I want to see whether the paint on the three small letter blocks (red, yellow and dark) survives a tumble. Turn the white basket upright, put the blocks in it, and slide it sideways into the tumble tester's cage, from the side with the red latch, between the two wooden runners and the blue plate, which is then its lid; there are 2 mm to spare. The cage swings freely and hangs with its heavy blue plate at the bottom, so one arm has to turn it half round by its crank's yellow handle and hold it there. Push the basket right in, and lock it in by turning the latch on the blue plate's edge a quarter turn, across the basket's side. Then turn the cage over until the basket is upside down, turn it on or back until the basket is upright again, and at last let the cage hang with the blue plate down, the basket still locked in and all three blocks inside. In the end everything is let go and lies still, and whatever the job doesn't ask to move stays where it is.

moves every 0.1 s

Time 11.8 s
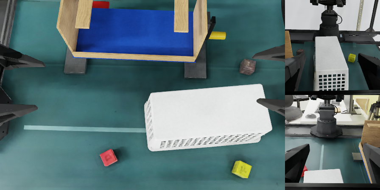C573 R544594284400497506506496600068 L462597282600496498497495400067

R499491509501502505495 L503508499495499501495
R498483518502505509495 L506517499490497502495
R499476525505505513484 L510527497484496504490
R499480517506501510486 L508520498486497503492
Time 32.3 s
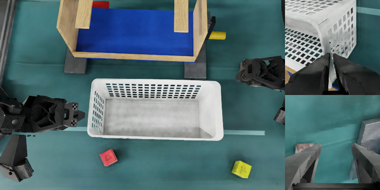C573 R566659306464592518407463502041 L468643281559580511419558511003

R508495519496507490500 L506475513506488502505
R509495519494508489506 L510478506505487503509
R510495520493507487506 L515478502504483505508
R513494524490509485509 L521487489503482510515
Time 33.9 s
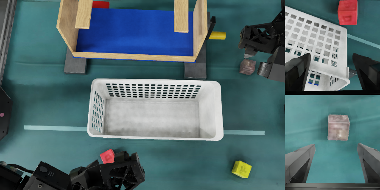C573 R575657319499600500403499523053 L482647257500591542407515467054

R500499502 L498517487502491510500
L498516492502491509500
L499513494501492507500
L499506497501495504500
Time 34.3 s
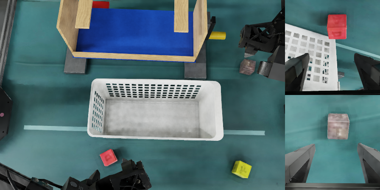C573 R575657319499600500403499523053 L481654253487589543409506460057

L499504500501496503500
L499503501501496503500
L499504501501495503500
L500503502500495503500
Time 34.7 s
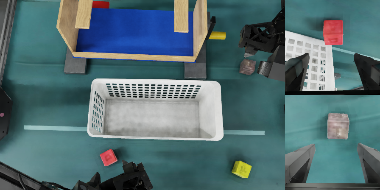C573 R575657319499600500403499523053 L481657252482588543409503458057

L500503503500495503500
L500503504500495503500
L500501504501495502500
L500498504501496501500
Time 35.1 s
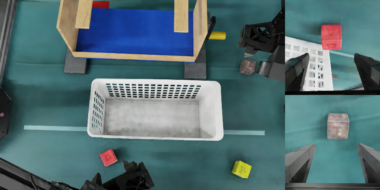C573 R575657319499600500403499523053 L481659252478587543411500455057

L500496503
L501495503
L501495503
L501495503
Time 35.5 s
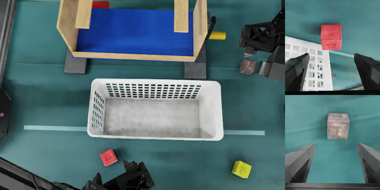C573 R575657319499600500403499523053 L481659252477587543411499454057

L501495503
L500496502
L500497501
L500497500
L500497500
L500498500
L500498500
L500498500
hold
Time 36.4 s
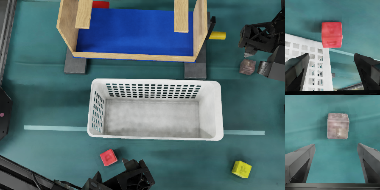C573 R575657319499600500403499523053 L481659253476587543412499453057

hold
hold
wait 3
R497514501500502500500 L496513505
R494528503500504500500 L492525509500499500500
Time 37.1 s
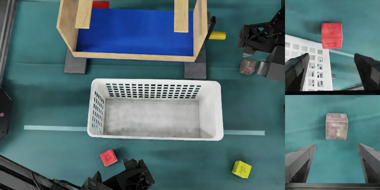C573 R574660320499600501403499524053 L480660254477587543412500453057

R496536501500503499500 L489531513
R499537498 L490531515
R501529496 L492524512
R502520495 L494517509
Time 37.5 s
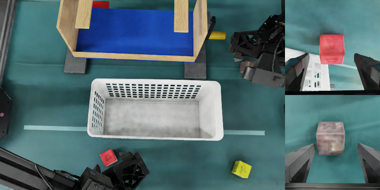C573 R573670321499600501403499526053 L478668257477588542412501452057

R502512494 L495512506
R502507495 L496510504
R502505495499500499490 L496509503
R503503495499501499490 L496509503
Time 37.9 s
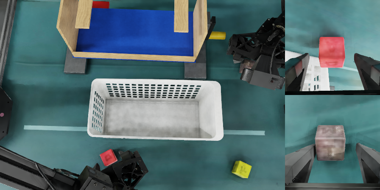C573 R573672321499600501404499526047 L478670258478588542412501452057

R502503495499500500460 L496508503501500502490
R502502495499500500460 L496507503501500502490
R503502495499500499469 L496507504501500502488
R502502495499500499469 L496507503501500502493
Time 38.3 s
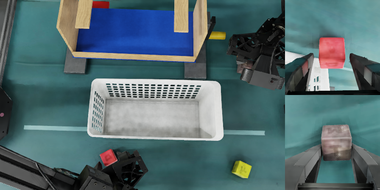C573 R573672321499600501404499527032 L478670258478588542412501452044

R502502496499500500469 L496507502501500502460
R502501496 L497505502501500502460
R502501496 L497505501501500502469
R502502497 L498505501501500501469
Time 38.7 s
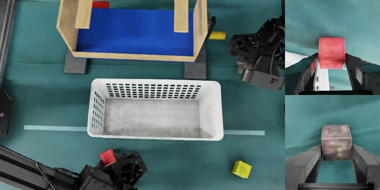C573 R573672321498600501404498527032 L477670259477588542412501452032

R501501497 L498505500501500501469
R502486498 L498504501
R501472497 L498504500
R499459500501499501490 L498504500
R495453504503500503490 L498504501
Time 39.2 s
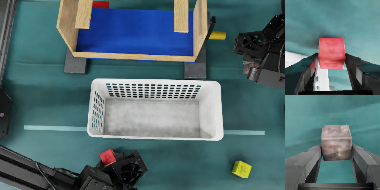C573 R575664318500600499404501526032 L477670259477588542412501452032

R495452506503500503490 L498504501
R495466506503500502490 L498504500
R495465505 L498504500
R494459505 L498504500
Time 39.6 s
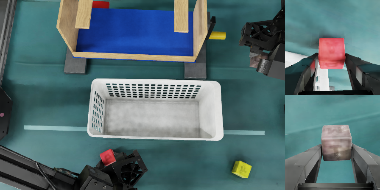C573 R575653318500600500403500526032 L477670259477588542412501452032

R493452505502499502490 L498504500
R493465505502500503490 L498504500
R487468500502497503490 L498504501
R479465496503495503490 L498504500
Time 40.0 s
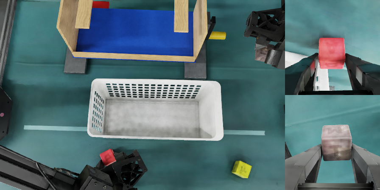C573 R573642318500600500403500524032 L477670259477588542412501452032

R474460493503493504490 L498504500
R468469490503493505490 L498504500
R463479488504492506490 L498504500
R459485485504491506490 L498504500
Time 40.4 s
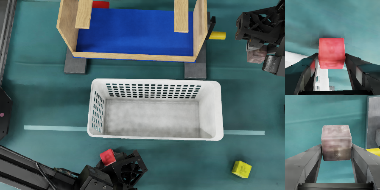C573 R563635313496600502401496514032 L477670259477588542412501452032

R471489491503494505490 L498504501
R470491492502495506490 L499504501
R465492491502496506490 L498504500
R458493485503494507490 L498504500
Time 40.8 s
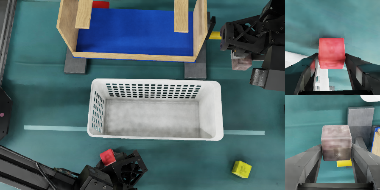C573 R554634308492600503401492507032 L477670259477588542412501452032

R468493489502495506490 L498504500
R468492490502497506490 L498504500
R464492490502498507490 L498504500
R457491485502496508490 L498504500
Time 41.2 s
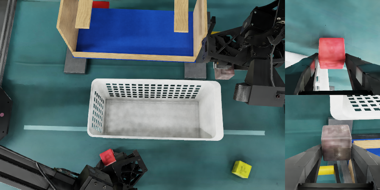C573 R544635303488599504401488501032 L477670259477588542412501452032

R468492489501497507490 L498504500
R467491490501498507490 L499504501
R463491488501499508490 L498504500
R457491484501498509490 L498504500
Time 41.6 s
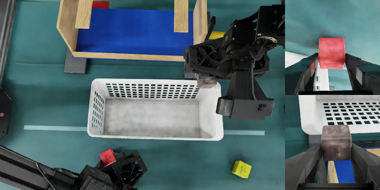C573 R533635297482598504402482498032 L477670259477588542412501452032

R468490489501498507490 L498504500
R468490489500499507490 L498504500
R463491488500500508490 L498504500
R456491484500499510490 L498504500
